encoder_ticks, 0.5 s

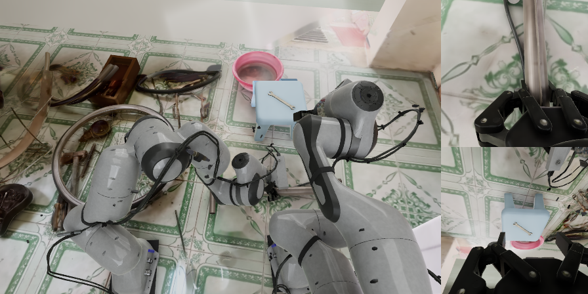R joints -2 -63 -8 -161 -2 127 -9, 352 -358 392, 49 2 -87, -2 100 1, 89. L joints -37 39 -35 -125 -44 187 -104, 241 -286 16, -2 -51 -86, -100 4 0, 38. Camera -192 -46 1131, 52 0 -86, -4 -100 -2
2020,1335,1959,221,2021,3492,1943,89,1632,2488,1654,627,1552,4180,860,38

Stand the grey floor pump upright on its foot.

2020,1335,1959,221,2021,3492,1943,89,1623,2486,1667,622,1603,4178,806,0
